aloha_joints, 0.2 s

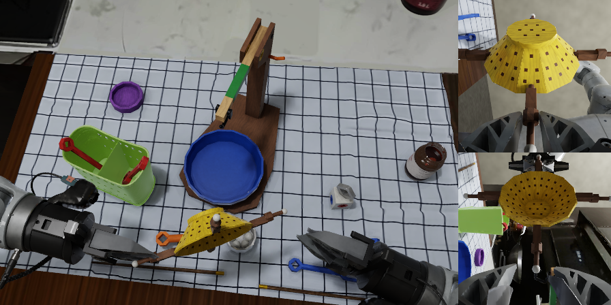R joints -85 3 26 -123 -55 -14 -56, 243 -120 207, 34 94 7, -2 -7 100, 34. L joints 157 -2 -121 -118 -107 50 -53, 189 107 225, -17 -98 -8, -3 -8 100, 13. Camera 88 -12 806, 42 3 -91, 8 -100 0
[2.746, -0.038, -2.110, -2.068, -1.867, 0.881, -0.917, 0.16, -1.487, 0.047, 0.461, -2.140, -0.953, -0.244, -0.986, 0.43]

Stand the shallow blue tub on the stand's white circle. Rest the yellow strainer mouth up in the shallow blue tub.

[2.746, -0.038, -2.110, -2.068, -1.867, 0.881, -0.917, 0.00, -1.490, 0.037, 0.457, -2.148, -0.966, -0.221, -0.988, 0.44]
